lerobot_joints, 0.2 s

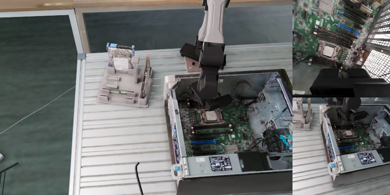R joints 22 101 78 -61 2 -33, 296 91 107, 11 1 -99, 82 -57 8, 0. Camera 1035 308 1119, -51 -30 -80, -50 86 0
{"j1.pos": 22.5, "j2.pos": 101.4, "j3.pos": 78.2, "j4.pos": -61.1, "j5.pos": 1.7, "j6.pos": -32.8, "grip.pos": 0}

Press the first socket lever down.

{"j1.pos": 22.4, "j2.pos": 98.4, "j3.pos": 75.7, "j4.pos": -59.0, "j5.pos": 2.8, "j6.pos": -33.0, "grip.pos": 0}
